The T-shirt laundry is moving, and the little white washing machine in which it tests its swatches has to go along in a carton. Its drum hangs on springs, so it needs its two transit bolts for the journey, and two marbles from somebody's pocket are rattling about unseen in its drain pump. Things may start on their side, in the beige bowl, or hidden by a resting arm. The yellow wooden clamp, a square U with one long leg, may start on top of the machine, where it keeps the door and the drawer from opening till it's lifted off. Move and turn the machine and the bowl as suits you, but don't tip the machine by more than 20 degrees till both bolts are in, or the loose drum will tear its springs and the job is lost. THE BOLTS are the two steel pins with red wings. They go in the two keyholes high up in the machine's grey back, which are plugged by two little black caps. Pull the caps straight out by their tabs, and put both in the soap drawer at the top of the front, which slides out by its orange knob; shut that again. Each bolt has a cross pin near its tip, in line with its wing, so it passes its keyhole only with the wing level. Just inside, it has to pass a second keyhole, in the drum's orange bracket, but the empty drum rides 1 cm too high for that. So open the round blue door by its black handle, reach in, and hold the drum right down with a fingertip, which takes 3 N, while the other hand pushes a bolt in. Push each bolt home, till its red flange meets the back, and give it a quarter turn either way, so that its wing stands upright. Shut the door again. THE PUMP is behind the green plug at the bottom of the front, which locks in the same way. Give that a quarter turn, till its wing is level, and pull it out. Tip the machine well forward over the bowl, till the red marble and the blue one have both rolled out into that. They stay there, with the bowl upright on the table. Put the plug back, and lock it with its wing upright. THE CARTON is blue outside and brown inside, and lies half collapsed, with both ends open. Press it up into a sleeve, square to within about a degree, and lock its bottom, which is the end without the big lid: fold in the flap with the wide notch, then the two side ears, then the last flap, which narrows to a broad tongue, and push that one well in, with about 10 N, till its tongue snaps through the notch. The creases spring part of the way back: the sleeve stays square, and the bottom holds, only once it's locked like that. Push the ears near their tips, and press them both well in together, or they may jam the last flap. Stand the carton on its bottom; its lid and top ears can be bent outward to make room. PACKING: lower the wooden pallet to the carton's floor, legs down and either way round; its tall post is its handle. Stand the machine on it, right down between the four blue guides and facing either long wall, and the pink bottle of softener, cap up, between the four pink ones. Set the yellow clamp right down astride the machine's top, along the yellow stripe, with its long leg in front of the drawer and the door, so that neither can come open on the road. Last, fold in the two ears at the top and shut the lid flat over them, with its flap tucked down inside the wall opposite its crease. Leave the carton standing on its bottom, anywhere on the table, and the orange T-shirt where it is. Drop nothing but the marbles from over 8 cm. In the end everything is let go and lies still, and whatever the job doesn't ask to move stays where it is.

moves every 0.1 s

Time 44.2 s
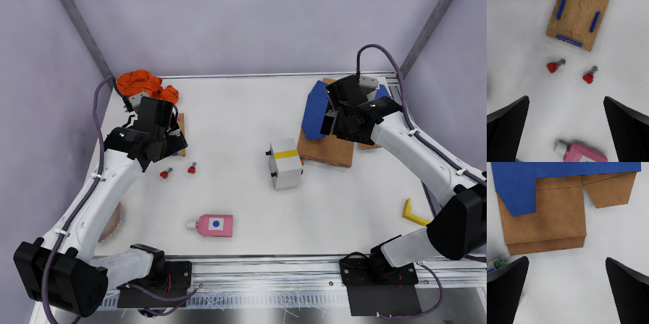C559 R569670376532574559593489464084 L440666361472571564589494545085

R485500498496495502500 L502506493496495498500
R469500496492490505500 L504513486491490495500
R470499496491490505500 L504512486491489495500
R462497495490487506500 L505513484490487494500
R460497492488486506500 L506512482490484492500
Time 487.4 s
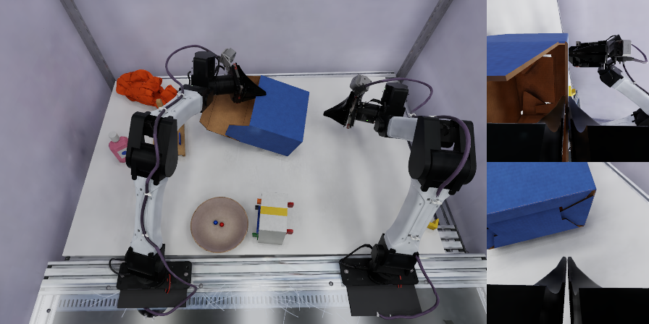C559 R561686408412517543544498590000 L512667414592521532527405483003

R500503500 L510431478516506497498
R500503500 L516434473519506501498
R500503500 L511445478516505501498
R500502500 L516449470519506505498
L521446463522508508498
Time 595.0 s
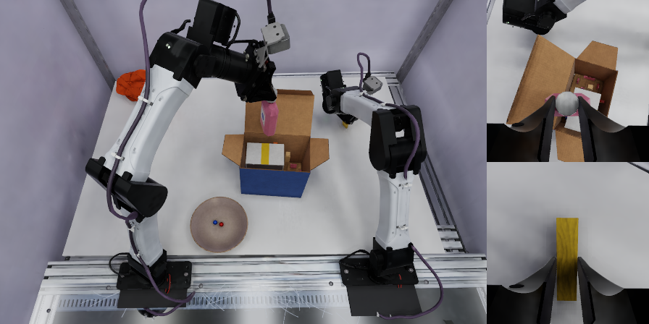C559 R594703420574554540549497413021 L516623369586548517517503402025

L544508478498519497490
L543511478498518497490
L537513479497516498490
L535513480497515498490
L531511483497513497490
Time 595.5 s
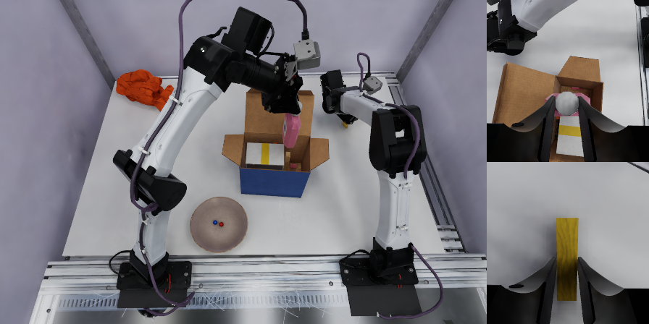C559 R594703420574554540549497413021 L530628363587550502502501400025

L526510485497512497490
L522508485497511497490
L520507487497510497490
L516504490497508497490
L513500493499507495490
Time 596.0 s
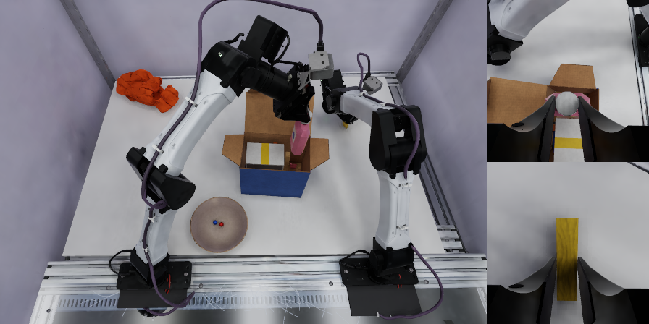C559 R594703420574554540549497413021 L535633361586551496496500400025

L512497496501506493490
L510499496500506494490
L507500494499505495490
L504493491500505494490
L503494490500505494490
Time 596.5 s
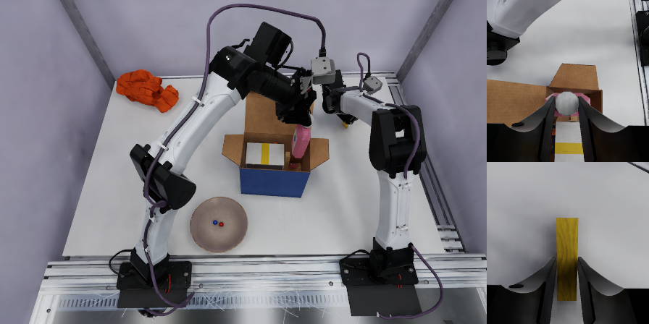C559 R594703420574554540549497413021 L537639362585553494495497400025

L502493488499505494490
L502484488501505493490
L502477488502505492490
L501476488502505492490
L502477488502505492490
L502477488502505492490
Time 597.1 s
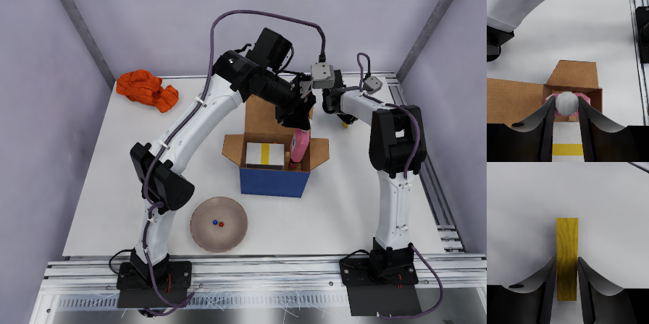C559 R594703420574554540549497413021 L537641362584553493495496400025

L502477488502505492490
L502479489502504493490
L502486491501504495490
L502495495500503497490
L502504499
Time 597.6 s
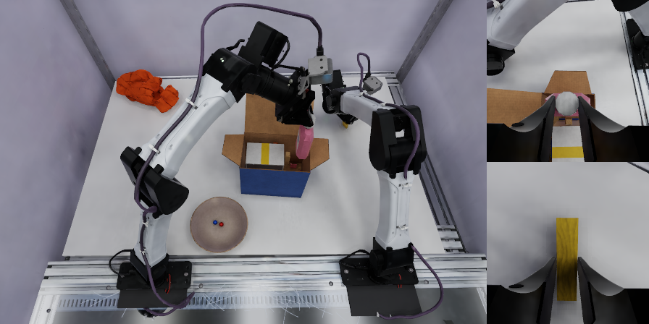C559 R594703420574554540549497413021 L537633359588547491490500400025

L502509502
L501508503
L501506503
L501505503
L501505503
L500505503
L500505503
L500505503
L501505503
L499506503
L498506504500498501490
L498506503
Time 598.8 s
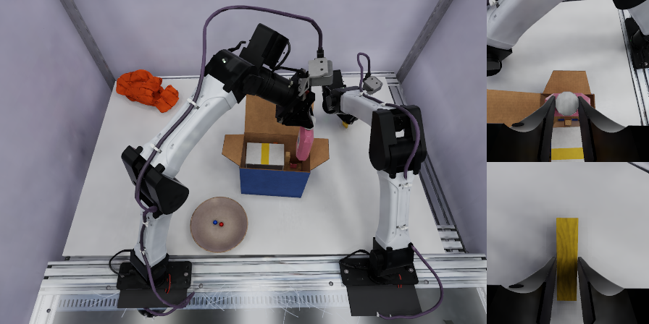C559 R594703420574554540549497413022 L537636359588547490490498401025

L498505501
L499499501
L499494502503499498490
L499495502504499497490
L499498502504499497490
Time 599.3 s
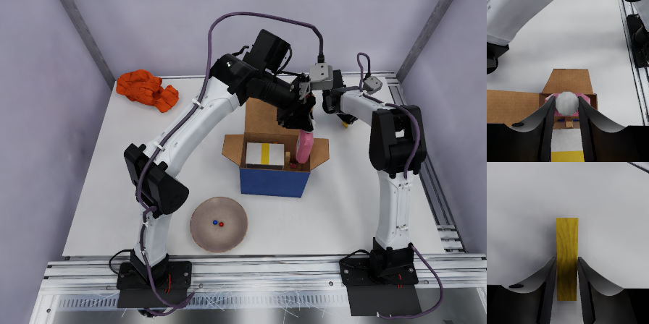C559 R594703420574554540549497413022 L538640360587548489489497401025

L498500500503499498490
L496493499504499497490
L496487498506499496490
L495486497506499495490
L495487497505499496490
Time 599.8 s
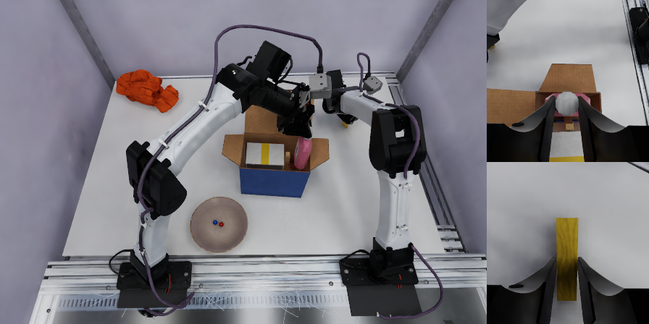C559 R594703420574554540549497413022 L538647360586549488489495401025

L495487498505499496490
L496485498505499496490
L495486497504499497490
L494486496504499497490
L493486495504499497490
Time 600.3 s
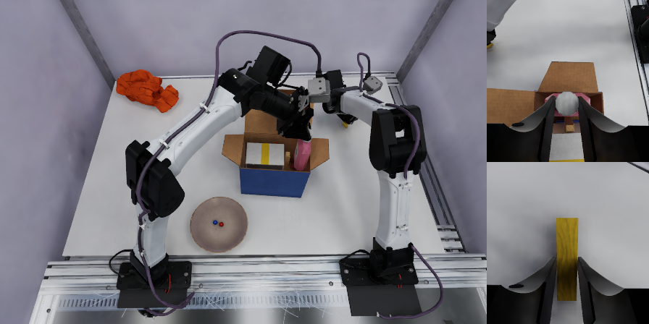C559 R594703420574554540549497413022 L538650360586549488489495401025

L493486495504499497490
L494483496504499497490
L495480497504499497490
L495479498504499497490
L495480497504499497490
L495480497504499497490
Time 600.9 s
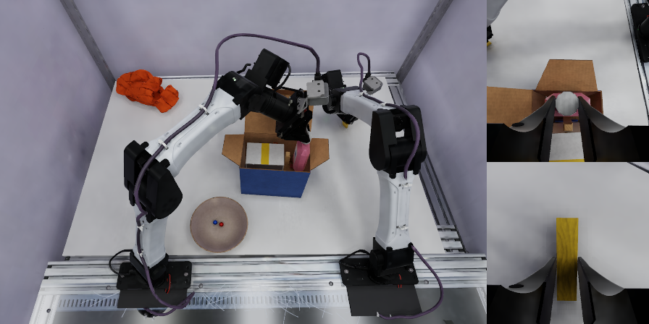C559 R594703420574554540549497413022 L538650359586549489489496401025

L495481498504499497490
L496486499503499498490
L498495500
L500504502
L501508503
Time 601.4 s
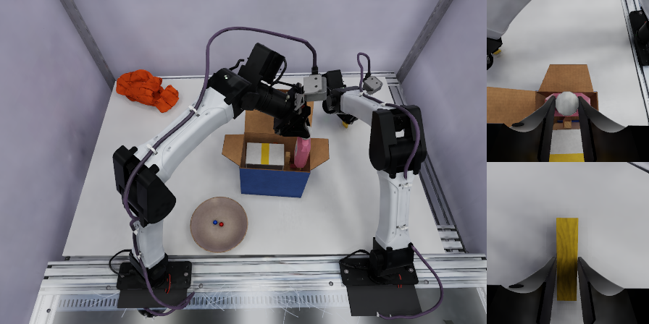C559 R594703420574554540549497413022 L537644358588546491489500401025

L501508503
L501508503
L501508502
L501507502
L501507502
L501506502
L501506502
L501510503
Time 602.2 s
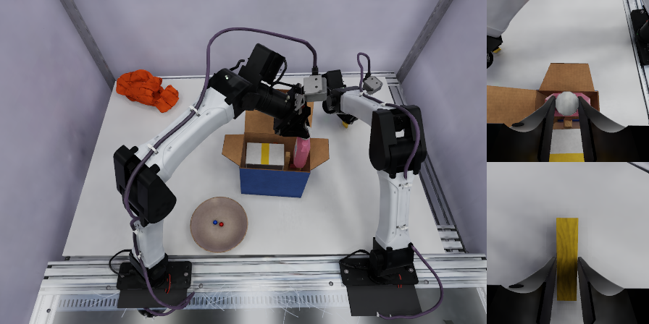C559 R594703420574554540549497413022 L537645358588547491490500401025

L501512503499501501490
L503513505501501499490
L505512508503501497490
L505514507504501496490
L504514505504501497490
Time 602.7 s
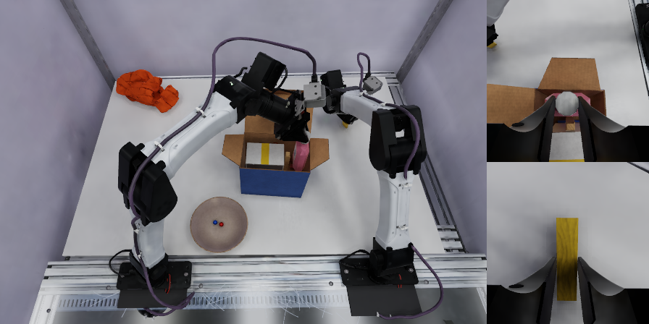C559 R594703420574554540549497413022 L537653360587548491490499400025

L503513503504501497490
L502510501504501496490
L502509502505501496490
L502507502505501496490
L502504502506501495490
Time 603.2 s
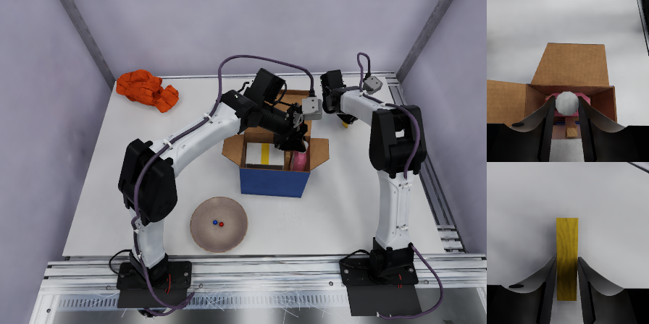C559 R594703420574554540549497413022 L538663360587549490490497401025

L502505502506501495490
L500509500505501496490
L499508499504501497490
L500499500504501496490
L500495500504501497490
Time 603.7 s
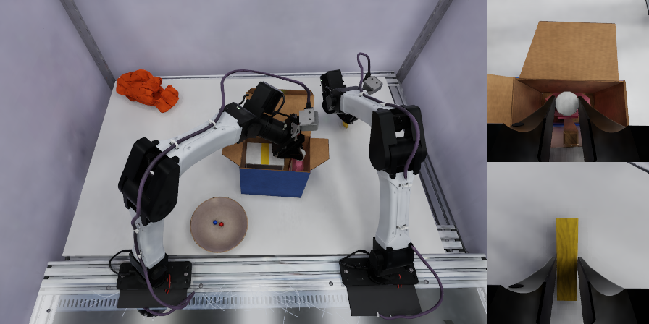C559 R594703420574554540549497413022 L537672359587549490490497401025

L499495500503501497490
L499497500503501497490
L499500499503501497490
L500500499503501497490
L500499499503501498490
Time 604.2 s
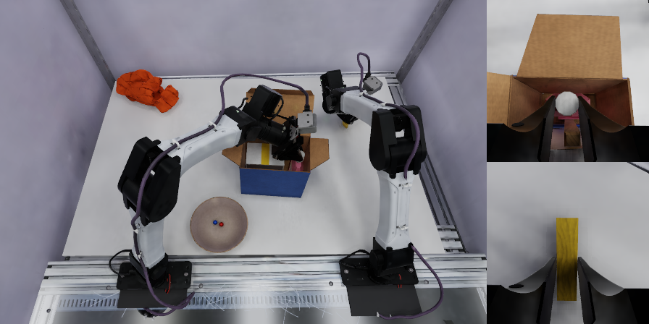C559 R594703420574554540549497413022 L537674359587548490490497401025

L499501499502501498490
L499504499
L498506499501501500490
L498508499
L497508499
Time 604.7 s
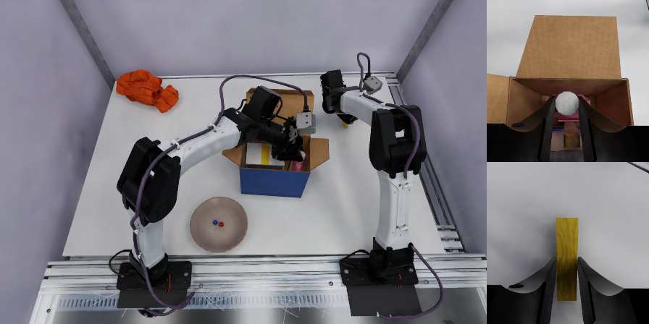C559 R594703420574554540549497413022 L538674359588546489489498401025

L497508499
L497508499
L497508499
L497508499
L497508499
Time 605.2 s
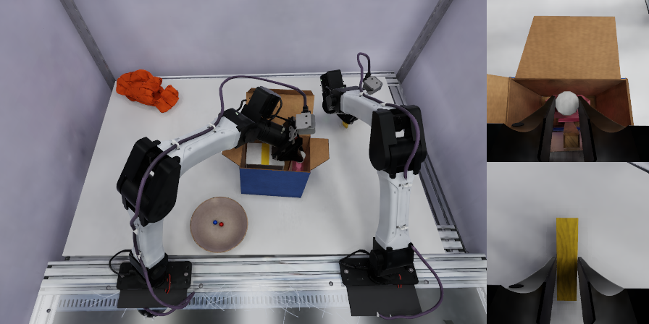C559 R594703420574554540549497413022 L538674359588545489489498401025

L497508500
L497507500
L497507500
L498507500
L498507500
L497507500
L497507500
L498507500
L498507500
L498507501500499503514
L498507501
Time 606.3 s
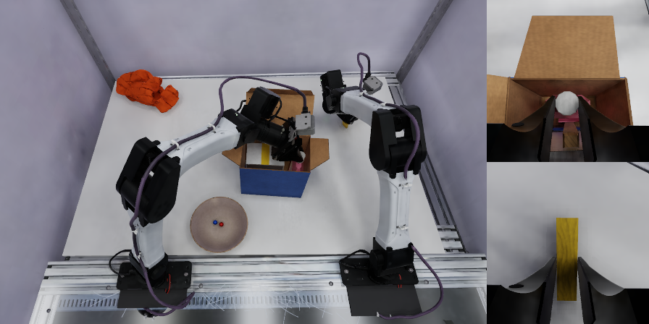C559 R594703420574554540549498413022 L537675359588546490488500401030

L498507500
L499503498498500501492
L501499497497500500490
L501499497497500500492
L501498497
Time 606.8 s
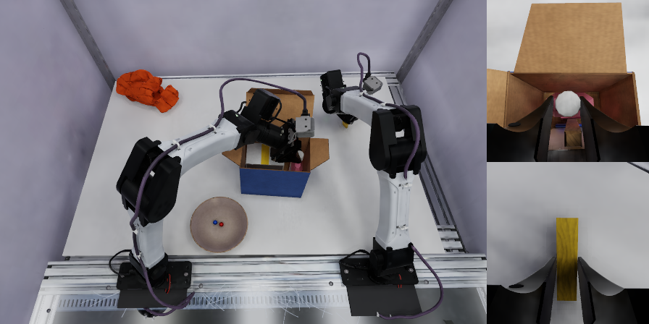C559 R594703420574554540549498413022 L537677360587548491489501401029

L501498497
L501498498
L500498498498500500506
L500498499498500500506
L501498498499500500505
L501498499
L501498499
